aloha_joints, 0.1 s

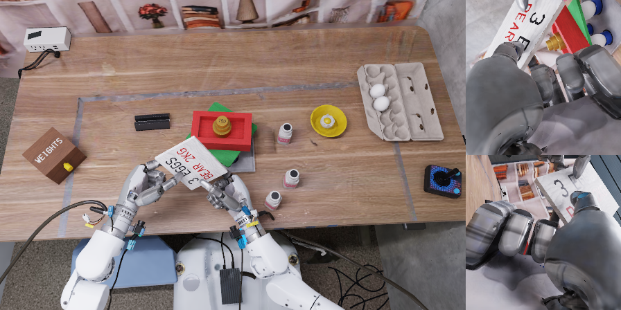R joints -69 -22 -48 -97 35 36 -7, 389 85 184, 19 85 49, -88 -7 46, 23, tips -49 -146 230, -46 -177 230, -19 -137 131, 1 -142 128, 18 -151 119. L joints 96 34 -7 -128 -27 -3 -9, 397 135 220, 13 -98 -11, 89 17 -43, 4, tips -73 157 217, -74 170 218, -42 139 132, -21 145 131, -2 149 119. Camera 102 24 1036, 37 -2 -93, -6 -100 0
[1.675, 0.596, -0.119, -2.228, -0.477, -0.050, -0.164, 0.04, -0.073, 0.157, 0.217, -0.074, 0.170, 0.218, -0.042, 0.139, 0.132, -0.021, 0.145, 0.131, -0.002, 0.149, 0.119, -1.206, -0.384, -0.833, -1.684, 0.605, 0.624, -0.127, 0.25, -0.049, -0.146, 0.230, -0.046, -0.177, 0.230, -0.019, -0.137, 0.131, 0.001, -0.142, 0.128, 0.018, -0.151, 0.119]

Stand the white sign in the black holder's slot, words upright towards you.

[1.675, 0.607, -0.154, -2.225, -0.508, -0.038, -0.185, 0.00, -0.073, 0.157, 0.217, -0.074, 0.170, 0.218, -0.042, 0.139, 0.132, -0.021, 0.145, 0.131, -0.002, 0.149, 0.119, -1.210, -0.391, -0.829, -1.680, 0.615, 0.634, -0.115, 0.45, -0.051, -0.142, 0.231, -0.048, -0.182, 0.232, -0.019, -0.137, 0.131, 0.001, -0.142, 0.128, 0.018, -0.151, 0.119]
